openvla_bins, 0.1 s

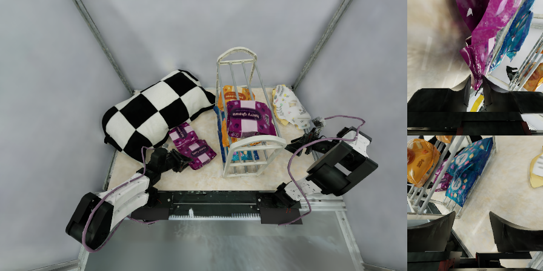R 410 37 767, -67 -33 66, 74 -24 63, 90. L -74 136 852, 63 -21 75, 38 -76 -53, 27. Camera 856, -4 -49 -87

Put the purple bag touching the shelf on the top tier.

128 128 128 128 128 128 254 128 128 128 128 128 128 0
